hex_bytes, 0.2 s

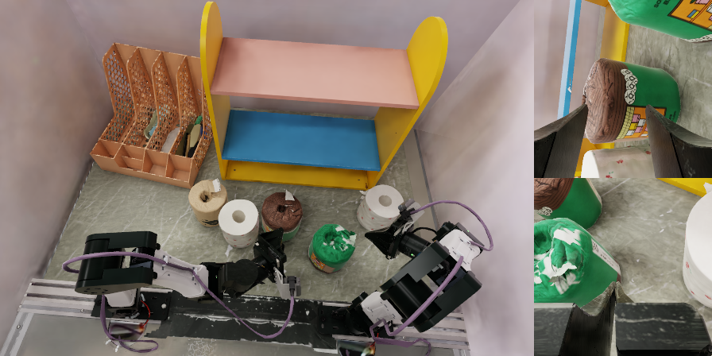R 303 815 318, -68 33 65, 73 31 61, 0. L 60 819 300, 79 19 59, 8 91 -41, 55. Camera 933, 2 85 52, 100 -2 0

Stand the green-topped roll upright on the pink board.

6E37CD8397DB871888FFF8299968DD7E98658FE649
